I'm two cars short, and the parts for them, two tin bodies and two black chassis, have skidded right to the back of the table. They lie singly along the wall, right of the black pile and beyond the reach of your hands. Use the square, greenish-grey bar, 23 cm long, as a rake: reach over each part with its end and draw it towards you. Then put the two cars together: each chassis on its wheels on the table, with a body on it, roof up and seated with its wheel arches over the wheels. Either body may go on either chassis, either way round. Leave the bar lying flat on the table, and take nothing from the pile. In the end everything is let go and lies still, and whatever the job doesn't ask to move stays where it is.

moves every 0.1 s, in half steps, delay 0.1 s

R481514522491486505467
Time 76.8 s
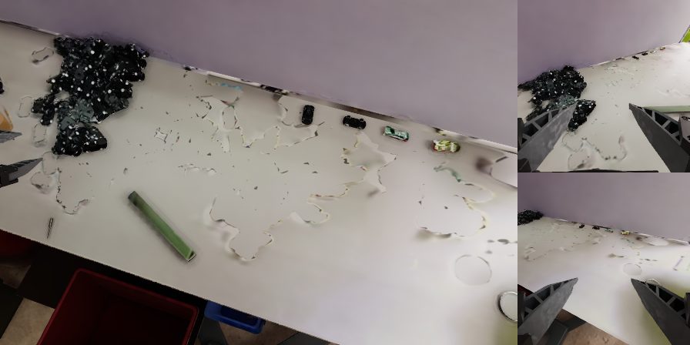C564 R593665249497556583600499504082e556599139 L383664344558555560571501430082e360605233

R460526544484474508467
R438538572476458512481
R426548586469448516500
R415546593471448514500
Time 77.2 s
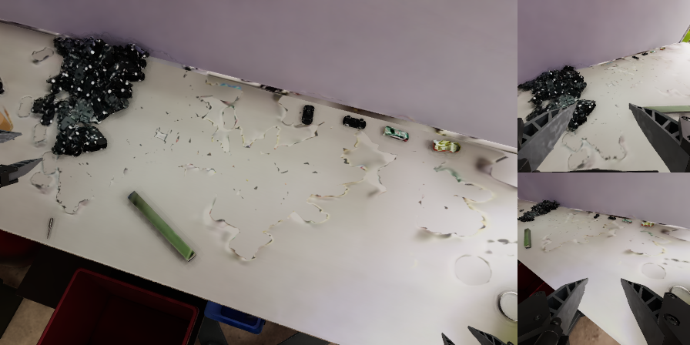C564 R581673261471568567595513529050e571598153 L383664344558555560571501430082e360605233

R408546591474450511500
R399544579479456508500
R395542571485462504500
R388540561490468503500
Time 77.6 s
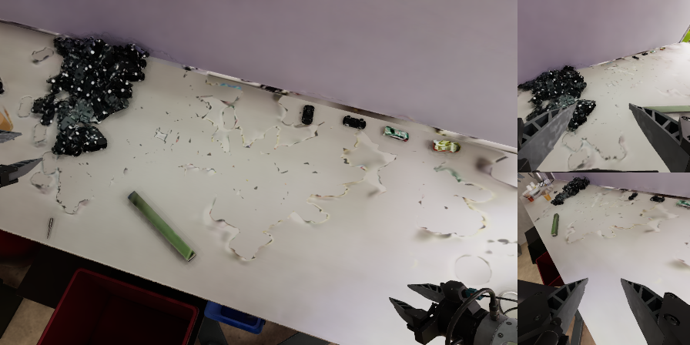C564 R562681277449573545582525552050e590594181 L383664344558555560571501430082e360605233

R384542554494472500500
R378538541498478501500
R375534535502482499500
R367528529504484499500
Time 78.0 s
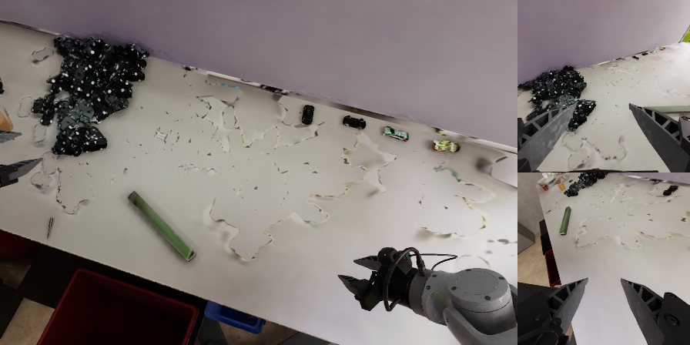C564 R542688287444574538575525562050e594592204 L383664344558555560571501430082e360605233

R364524526506486498500
R363522522508488500500
R362522518510490499500
R361520514510492499500
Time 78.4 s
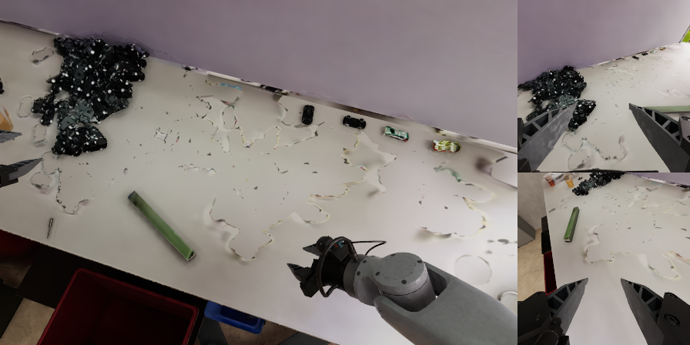C564 R513693295444572540571518568050e589597224 L383664344558555560571501430082e360605233

R359518513511492501500
R358516511511494501500
R360516510512496499500
R360516510514496498500
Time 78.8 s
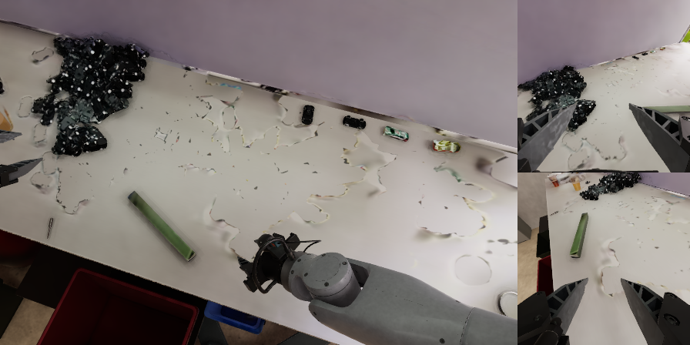C564 R487696300444569546570510571050e580606241 L383664344558555560571501430082e360605233

R359514508512496499500
R375512506510498499500
R389510505510498499500
R420508503508500500500
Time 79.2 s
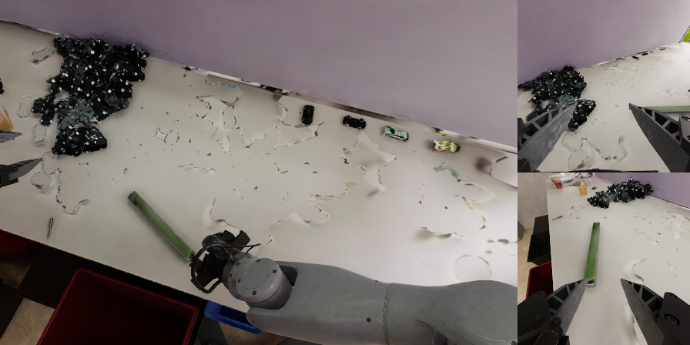C564 R466698303445566551570502571050e567616252 L383664344558555560571501430082e360605233

R440504499
R471504499
R490502501
hold
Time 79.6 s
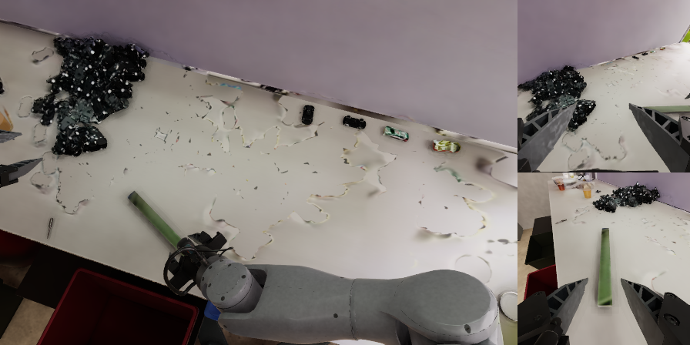C564 R456699303445565553570501572050e559621255 L383664344558555560571501430082e360605233

hold
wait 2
R491520506502500499491
R485540512502500499491
R484544508500498500495
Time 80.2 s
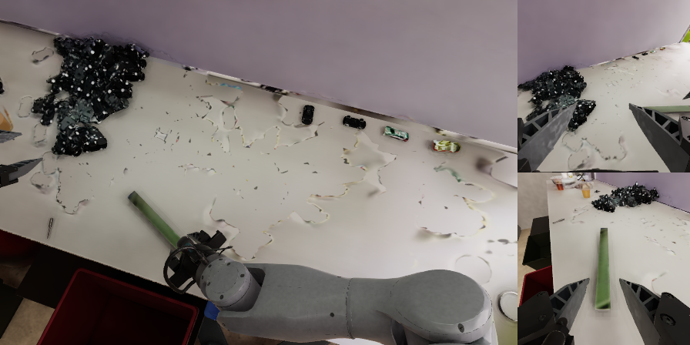C564 R455703305445564554570500571042e557622256 L383664344558555560571501430082e360605233

R486538508
R489528507
R492520502
R496510501500500500460
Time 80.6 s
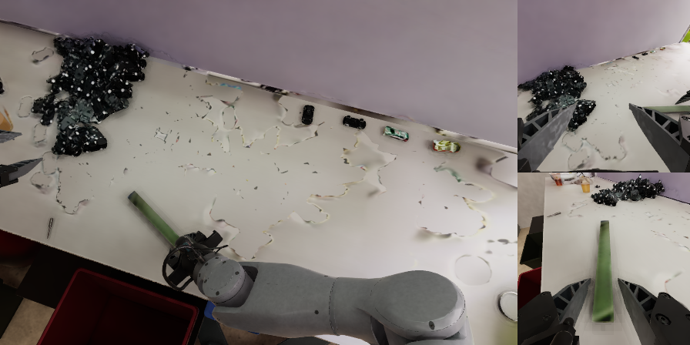C564 R453708306445564553570500572041e553626256 L383664344558555560571501430082e360605233

R498506501500500500460
R499502498500500500474
R499502498500500500476
R499502498500500500476
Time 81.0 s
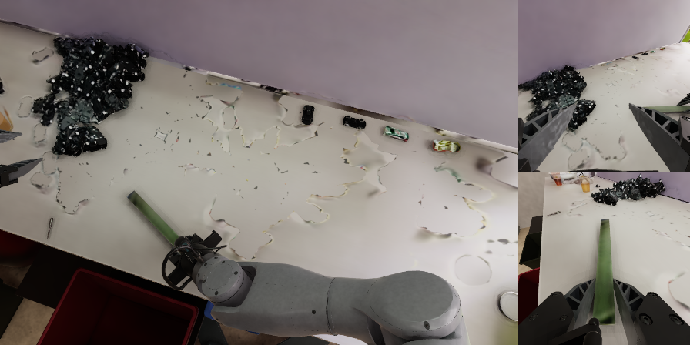C564 R452709307445564554570500572024e553626256 L383664344558555560571501430082e360605233

R501502498499500498476
R502472499
R504440499
R538420517503494487490
R572420529505488474490
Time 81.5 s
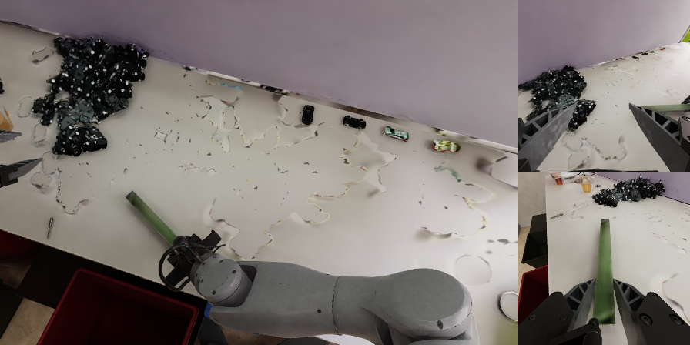C564 R454703305447567551569499573024e556622257 L383664344558555560571501430082e360605233

R601422544507484465490
R609424545508482459490
R618426547509482456490
R615428544508482459490
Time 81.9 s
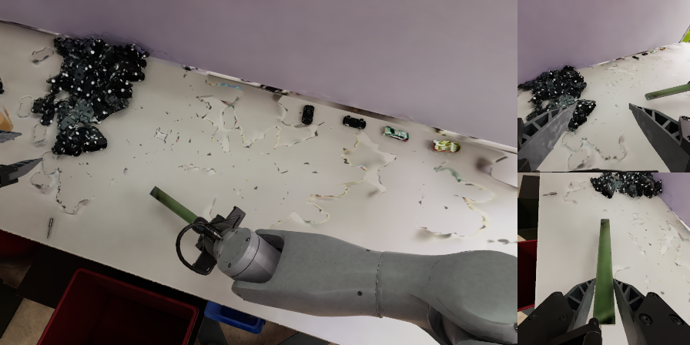C564 R474691310460579546556481581024e565603258 L383664344558555560571501430082e360605233

R618430547509482456490
R620432547509480456490
R620438545509480454490
R624444546509482454490
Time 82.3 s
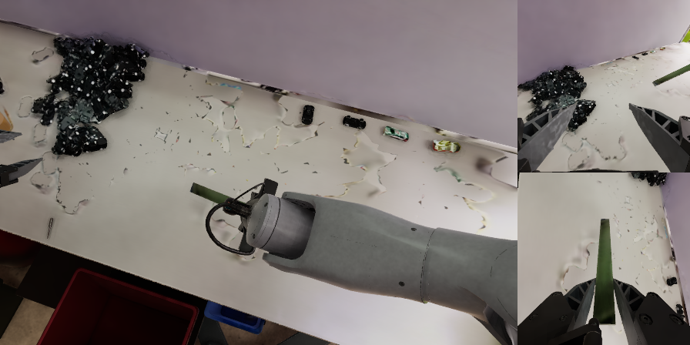C564 R501679317483588544530462588024e569581255 L383664344558555560571501430082e360605233

R624450548509482454490
R626454547508482452490
R626456545508480450490e467422492
R626458545508478450490e464432495
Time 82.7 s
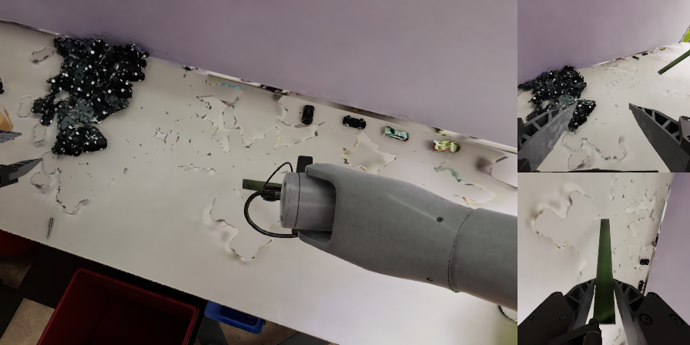C564 R527672325507588546502454589024e566566253 L383664344558555560571501430082e360605233

R626458545508480450490
R625460543508480450490
R625466541506480451490
R626470539506480451490
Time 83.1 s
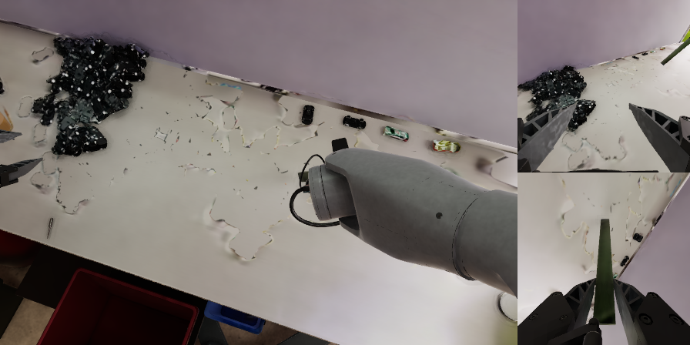C564 R550666332527581551475454585024e560558253 L383664344558555560571501430082e360605233

R626476539505480449490
R626482539505480449490
R624492539506478451490e489524522
R625500535504480451490e498538523
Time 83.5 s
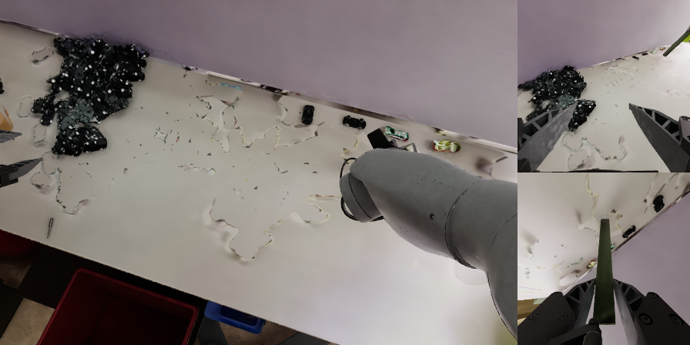C564 R579662341547563562443468576024e555559257 L383664344558555560571501430082e360605233

R627506533504482451490
R623508536504480451490
R609510529501482458490
R595510524502484462490
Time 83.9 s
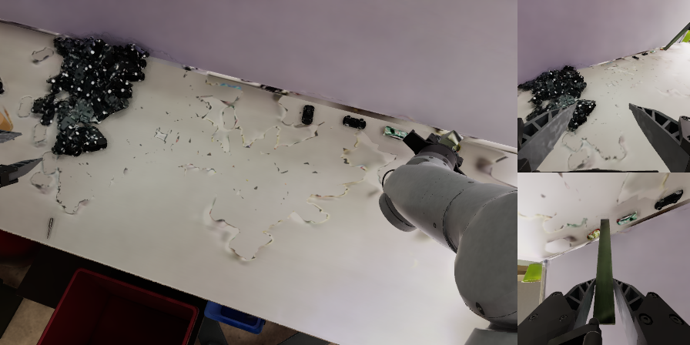C564 R602663347555546569427486567024e555567261 L383664344558555560571501430082e360605233

R569506519503488472490
R549506514501492481490
R525498510501496489490
R509496504
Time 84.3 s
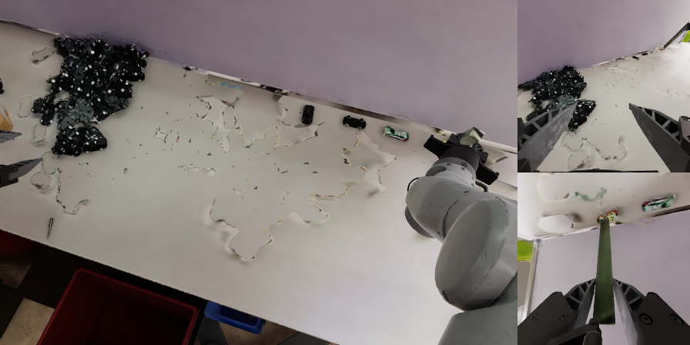C564 R614665350557536574421499561024e556577264 L383664344558555560571501430082e360605233

R501494504
R501492504
R501492504
R501492504
R501494504
R501494504
R501496502
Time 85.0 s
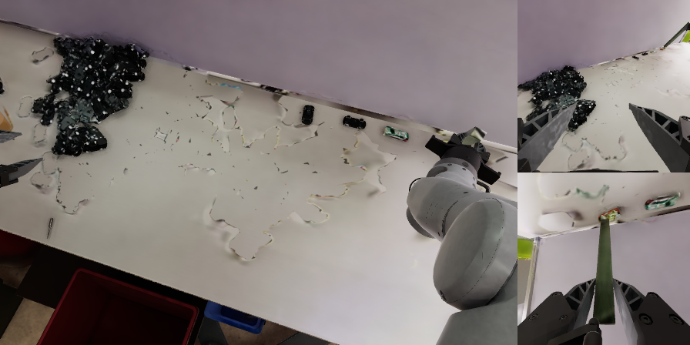C564 R615665351557535574421500561024e556578264 L383664344558555560571501430082e360605233

hold
hold
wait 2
R510502520
R519504540
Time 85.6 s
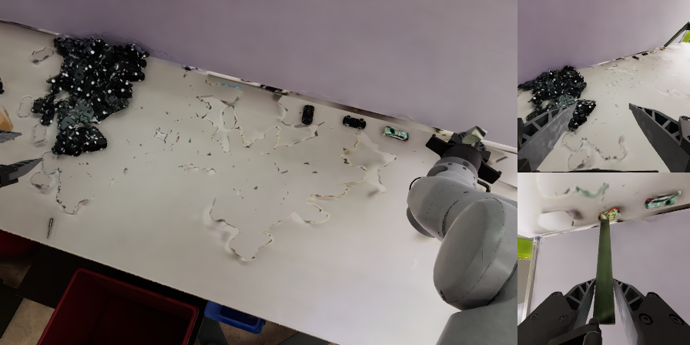C564 R615664352557535574421500561024e556579264 L383664344558555560571501430082e360605233

R518510545
R515518541
R509528525
R503534510
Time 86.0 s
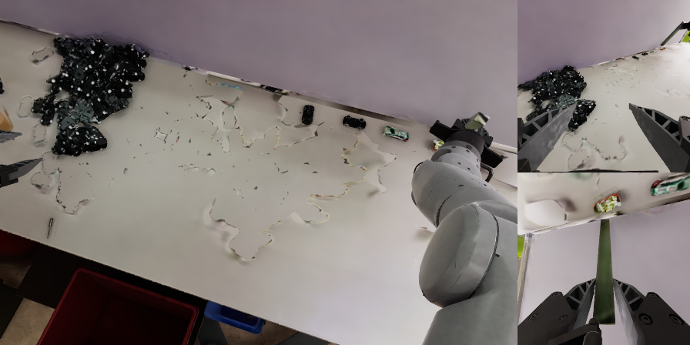C564 R620665361557534575421500561024e556587265 L383664344558555560571501430082e360605233

R500540500
R498536499
R485522483
R473512468
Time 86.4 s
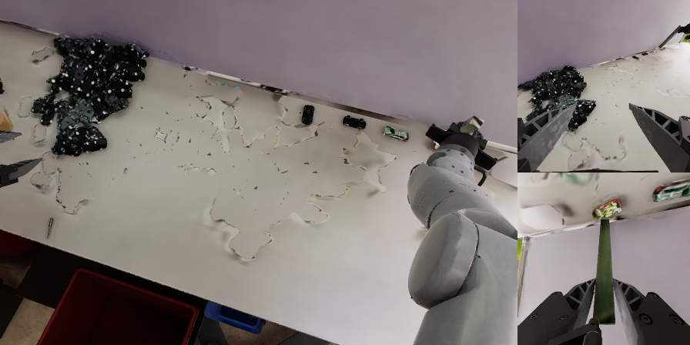C564 R619671361557534574421500561024e556592265 L383664344558555560571501430082e360605233

R465504455
R460500451
R459500447
R459500449
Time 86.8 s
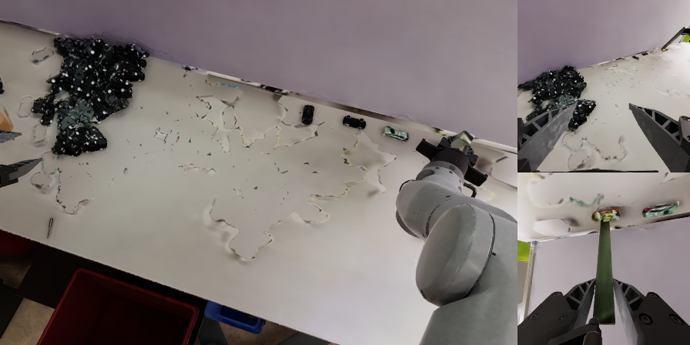C564 R612671352558534574421500561024e555585265 L383664344558555560571501430082e360605233

R466502457
R472502466
R485502481
R495502495
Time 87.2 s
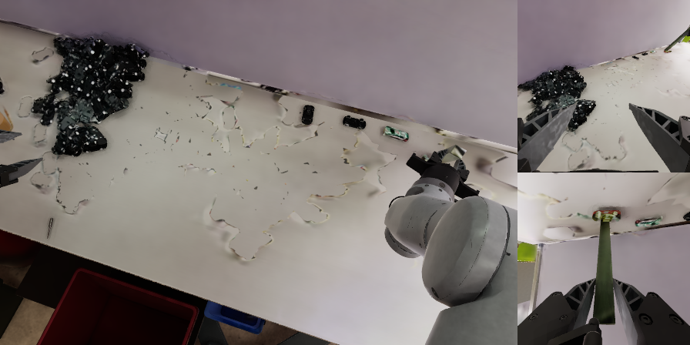C564 R606671344557534574421500561024e554579265 L383664344558555560571501430082e360605233

hold
hold
R490498486495500505490
R483496474492500508490
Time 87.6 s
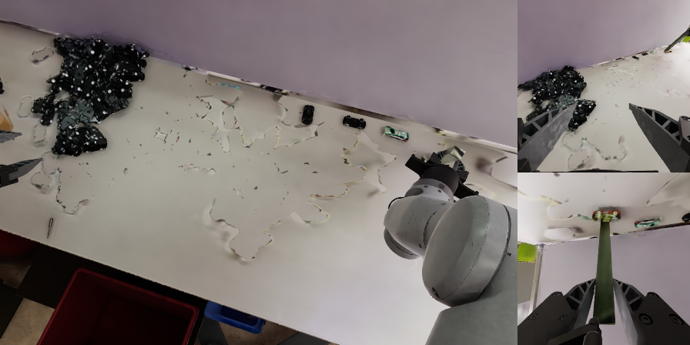C564 R606671343557535574421500561024e554578265 L383664344558555560571501430082e360605233

R470492458493500506490
R459494447493500506490
R454498442491500506490
R452494444493500506490
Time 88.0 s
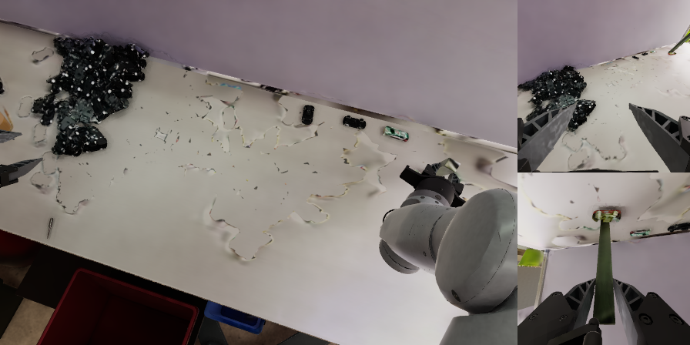C564 R599670334556542572421500561024e553570263 L383664344558555560571501430082e360605233

R452494443493500506490
R452496443491500506490
R454496442491500506490
R452494444492500508490
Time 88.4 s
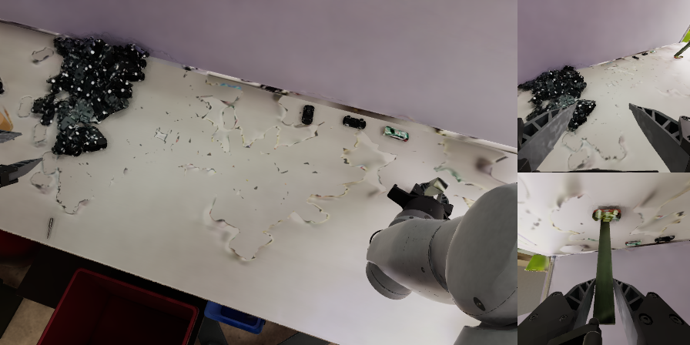C564 R590669322554547570421500561024e551562261 L383664344558555560571501430082e360605233

R454496442492500508490
R454496442493500506490
R454498442493500506490
R452498444491500506490
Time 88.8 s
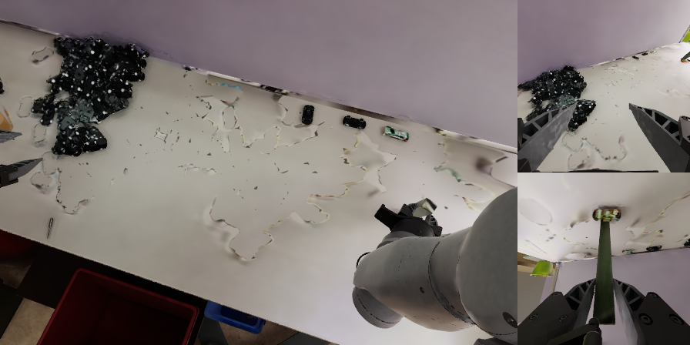C564 R580668309551554567421500561024e550556258 L383664344558555560571501430082e360605233

R463498456493500506490
R473498468
R485500481
R492504492
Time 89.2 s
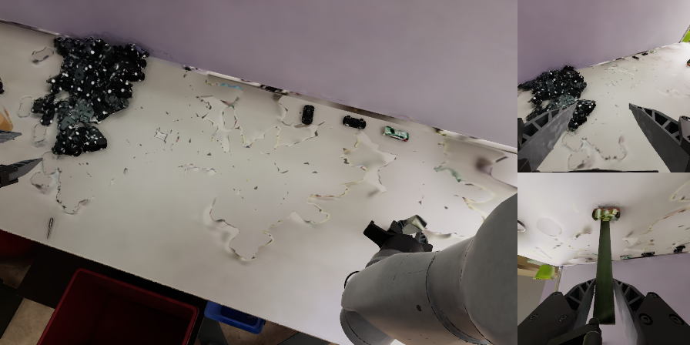C564 R574668302550557565421500561024e549553257 L383664344558555560571501430082e360605233

R498502499
hold
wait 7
R510484514
R522466529
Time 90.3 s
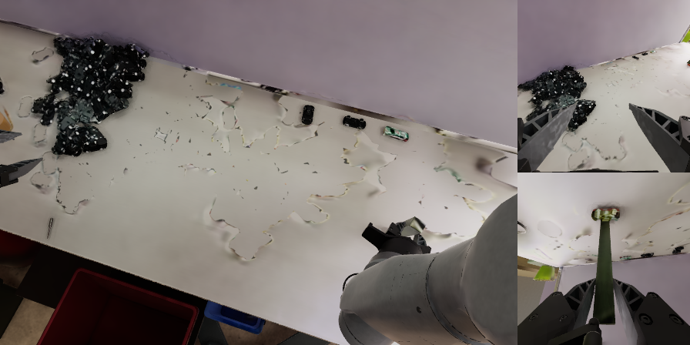C564 R574668302550558565421500561024e549552256 L383664344558555560571501430082e360605233

R532446564505498497490
R531444585509498494490
R524468607512494491490
R515494620516492490490
